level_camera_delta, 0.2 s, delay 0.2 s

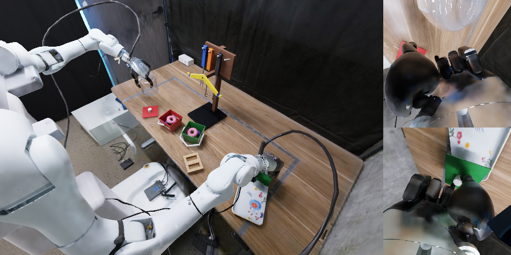R 302 657 315, 22 97 -1, -92 20 -35, 23, tips -22 -144 243, -21 -179 243, -5 -142 145, 21 -138 143, 37 -147 131. L -306 613 874, -1 100 9, 100 1 4, 59, tips -49 133 233, -49 204 231, -20 154 132, 0 155 130, 15 166 116. Camera 750, -1 76 65, 100 1 0

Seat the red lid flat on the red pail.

R408484576501490500477t500500500i500500500 L521547405499537499493t501503500i501497500m500500500r500500500
